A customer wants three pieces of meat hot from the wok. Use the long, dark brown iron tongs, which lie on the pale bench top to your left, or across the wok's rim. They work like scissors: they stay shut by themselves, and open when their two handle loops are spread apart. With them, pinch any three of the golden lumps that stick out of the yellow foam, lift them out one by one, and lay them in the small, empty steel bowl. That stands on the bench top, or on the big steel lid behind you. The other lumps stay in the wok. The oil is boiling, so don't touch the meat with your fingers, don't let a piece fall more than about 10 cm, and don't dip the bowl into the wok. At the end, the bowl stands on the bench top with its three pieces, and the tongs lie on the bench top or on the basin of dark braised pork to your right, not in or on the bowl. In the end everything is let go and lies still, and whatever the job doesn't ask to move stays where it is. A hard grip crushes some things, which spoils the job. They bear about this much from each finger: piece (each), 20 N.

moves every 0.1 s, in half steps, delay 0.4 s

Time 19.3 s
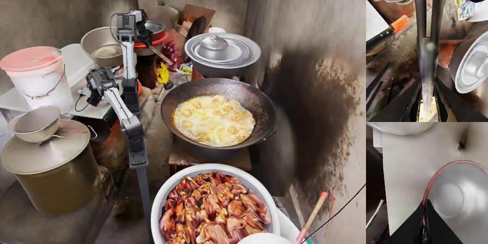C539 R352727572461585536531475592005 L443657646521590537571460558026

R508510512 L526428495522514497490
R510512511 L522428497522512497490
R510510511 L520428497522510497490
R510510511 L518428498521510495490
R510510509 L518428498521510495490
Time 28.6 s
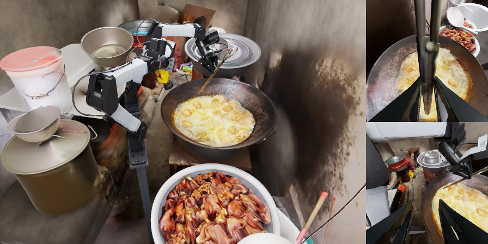C539 R485627526527536589592516465050 L544653543541566437415502447026

R565456480513530513500 L498514482483506506490
R564458476513530513500 L497508484487504505490
R564460472513530513500 L499500490492502501490
R562462470513530513500 L498494494
R563462468513530513500 L497496497
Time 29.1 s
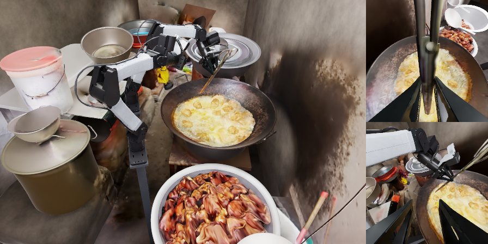C539 R500624525541537584582525449050 L544654542540565435415500448026

R564460463515530512500
R563460462514530510500
R564462463514528510500
R566464465515528512500
R549468470511524509500
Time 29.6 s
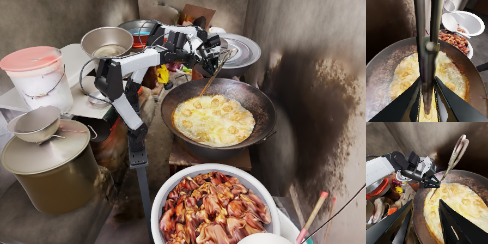C539 R518620520556537574565536433050 L544656540538561431414496450026

R544474481511520507500
R545476491510518505500
R548484505510512503500
R544490517508508499500
R522484514507504496500
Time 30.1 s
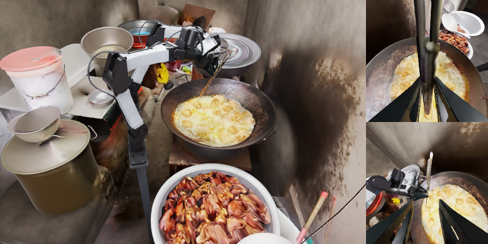C539 R532618514565538565549544425050 L544655540538561431414496450026

R515480514505502496500 L501496502
R513474514506500494500 L501496502
R515474518506500494500 L501496502
R507478514504500494500 L501496502
R505476513504500494500 L501496502
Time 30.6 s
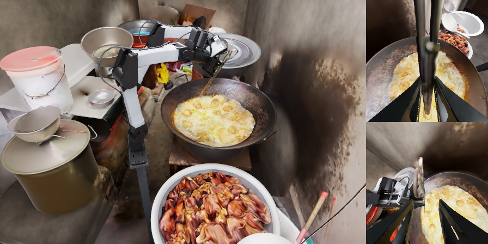C539 R543622516568541561541547422050 L544656540537561430414495450026

R502470512506500494500 L501496502
R504470511506500494500 L501496502
R501472510504500494500 L500496500
R499472509504500494500 L500496500
R499470509504500494500 L500496500
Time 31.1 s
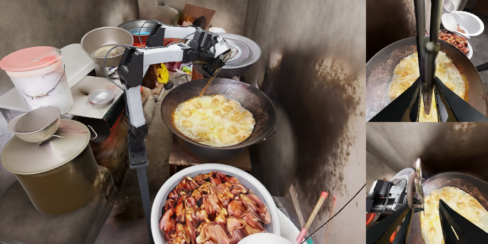C539 R548623519569541560540548422050 L544656540537561430414495450026

R499470511506498494500 L500496500
R496468508506498494500 L500496500
R493468504504498494500
R489466504504498494500
R489466504504498494500
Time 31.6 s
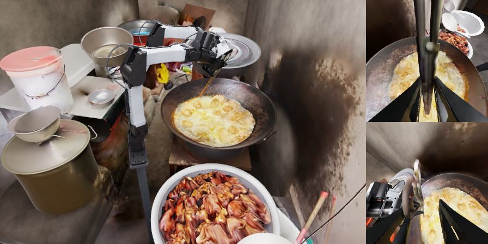C539 R551625521569541560540548421050 L544656540537562431414495450026

R489468504504498494500
R489470504504498494500
R488472502504498494500
R488476502
R490478501
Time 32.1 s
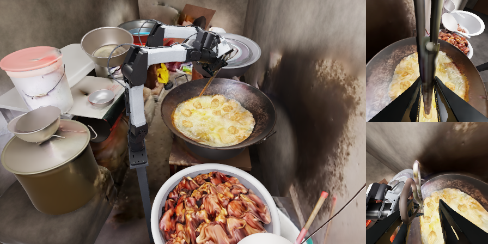C539 R551624521569540560540548422050 L544656540537562431414496450026

R490478501
R493482498
R496488499
hold
hold
